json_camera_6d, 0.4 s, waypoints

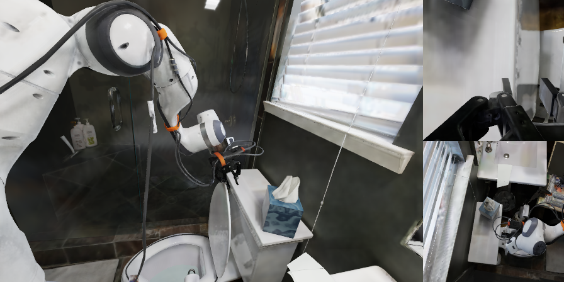R 96 194 776, 35 90 24, -92 38 -7, 35. Camera 558, 8 -92 -38
{"arm": {"position": [0.096, 0.194, 0.776], "rotation": [0.155, 0.197, -0.968, -0.923, 0.379, -0.071], "gripper": 0.035}}

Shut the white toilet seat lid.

{"arm": {"position": [-0.015, 0.199, 0.743], "rotation": [0.137, 0.200, -0.970, -0.906, 0.421, -0.041], "gripper": 0.035}}
